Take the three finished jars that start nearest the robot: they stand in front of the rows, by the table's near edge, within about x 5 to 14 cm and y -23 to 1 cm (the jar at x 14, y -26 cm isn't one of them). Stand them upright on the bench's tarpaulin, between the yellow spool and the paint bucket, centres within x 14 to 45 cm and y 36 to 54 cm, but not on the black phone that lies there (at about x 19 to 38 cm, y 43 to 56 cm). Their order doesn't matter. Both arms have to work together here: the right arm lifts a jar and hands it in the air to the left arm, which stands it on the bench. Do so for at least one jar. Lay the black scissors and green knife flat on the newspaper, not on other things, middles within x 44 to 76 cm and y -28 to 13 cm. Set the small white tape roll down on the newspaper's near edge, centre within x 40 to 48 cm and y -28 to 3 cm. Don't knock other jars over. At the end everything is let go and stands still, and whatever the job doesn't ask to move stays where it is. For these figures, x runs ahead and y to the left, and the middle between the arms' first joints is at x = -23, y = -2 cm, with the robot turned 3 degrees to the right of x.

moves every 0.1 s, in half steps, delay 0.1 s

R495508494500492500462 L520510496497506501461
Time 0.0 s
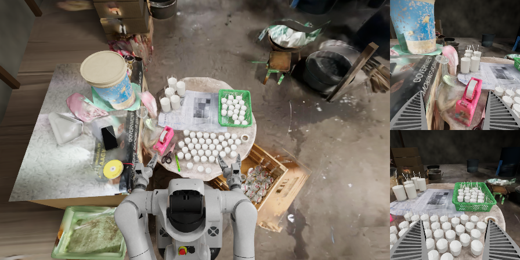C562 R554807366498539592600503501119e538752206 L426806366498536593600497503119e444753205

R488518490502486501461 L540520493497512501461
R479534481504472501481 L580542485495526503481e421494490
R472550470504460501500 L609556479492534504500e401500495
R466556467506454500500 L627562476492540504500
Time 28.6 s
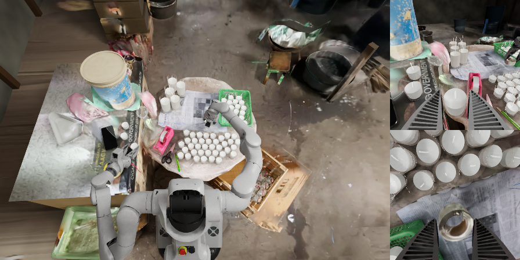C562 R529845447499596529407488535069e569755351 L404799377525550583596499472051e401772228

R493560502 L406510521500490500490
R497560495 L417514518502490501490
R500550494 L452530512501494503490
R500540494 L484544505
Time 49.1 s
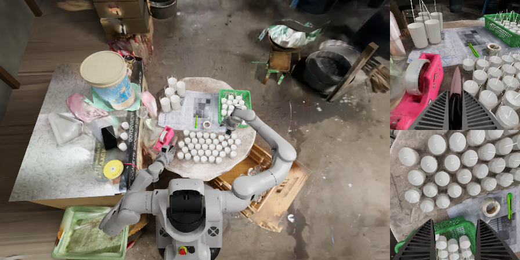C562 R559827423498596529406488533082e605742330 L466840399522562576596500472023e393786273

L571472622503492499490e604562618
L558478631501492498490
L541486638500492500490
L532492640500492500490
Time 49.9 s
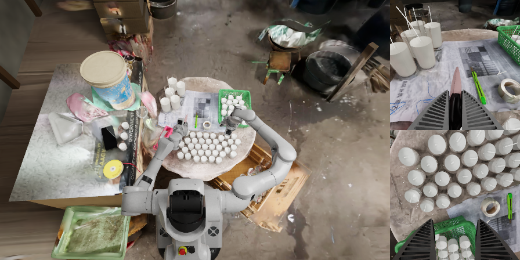C562 R559827423498596529406488533082e605742330 L483840450514564576598500482022e421789319

L526518619500496500490
L520546598
L509568553500496500490
L500574521
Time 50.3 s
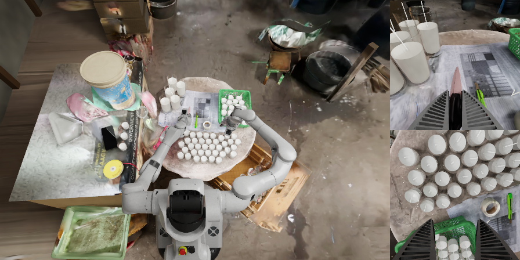C562 R559827423498596529406488533082e605742330 L487850468512564576599500485022e430780335

L501570504
L497558501
L499536504
L499524502
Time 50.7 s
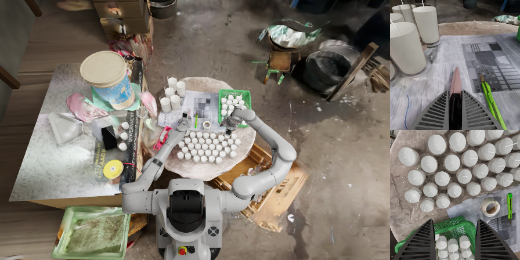C562 R559827423498596529406488533082e605742330 L487862468511565575599500485022e433778337

L501508504
hold
hold
hold
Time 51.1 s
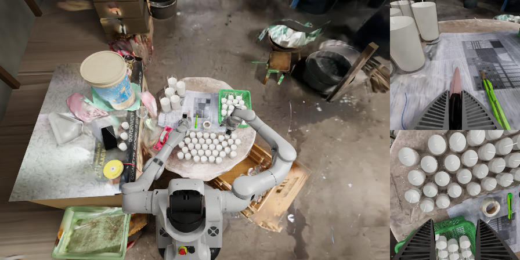C562 R559827423498596529406488533082e605742330 L488863469511564576599500485022e434778337

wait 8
L501500498500500500538
L501500498500500500538
L499482496500500500524
L498466493500500500505
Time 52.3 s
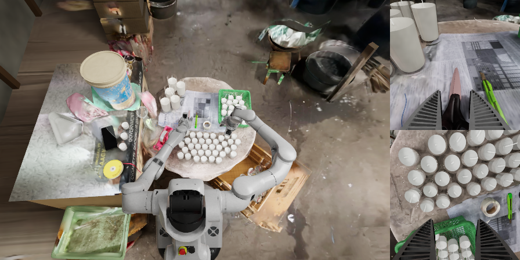C562 R559827423498596529406488533082e605742330 L488862469511564576599500485056e433778337

L496432484
L494404477
L496402478
L496414478
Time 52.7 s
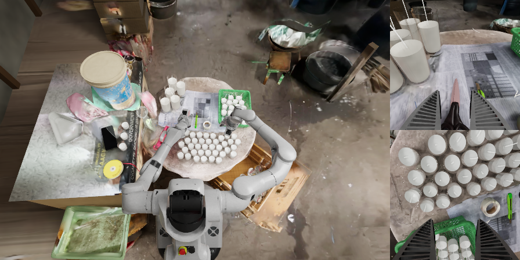C562 R559827423498596529406488533082e605742330 L488846466511564576599500485059e430781334

L498440485
L499462489
L500484492
L501496496
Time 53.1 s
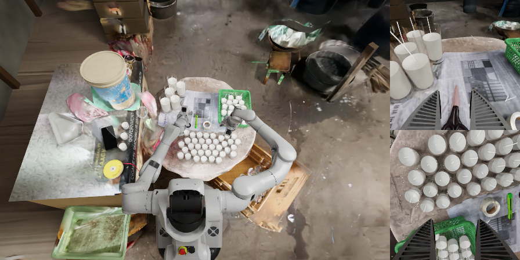C562 R559827423498596529406488533082e605742330 L487834464511564576599500485059e428782333

L499504496
L499504496
L499502497
L499502497
hold
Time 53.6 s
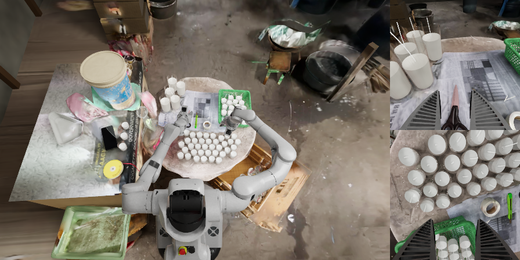C562 R559827423498596529406488533082e605742330 L487834464511564576599500485059e428782333

hold
hold
hold
hold
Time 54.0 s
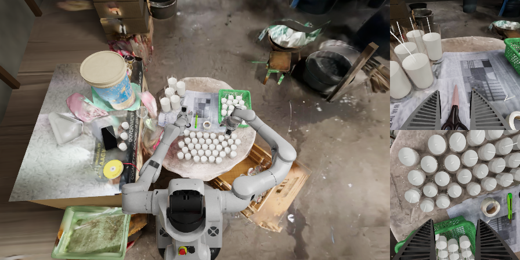C562 R559827423498596529406488533082e605742330 L487834464511564576599500485059e428782333

hold
hold
hold
hold
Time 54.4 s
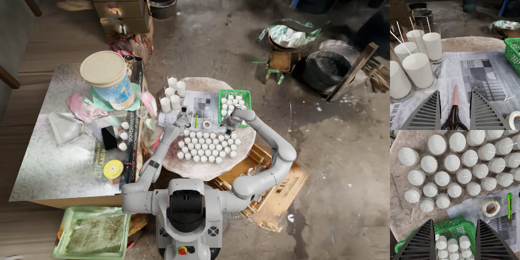C562 R559827423498596529406488533082e605742330 L487834464511564576599500485059e428782333

hold
hold
hold
hold
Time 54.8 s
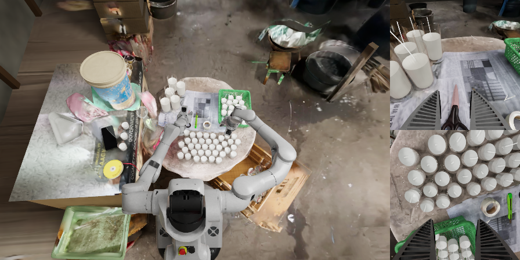C562 R559827423498596529406488533082e605742330 L487834464511564576599500485059e428782333

done
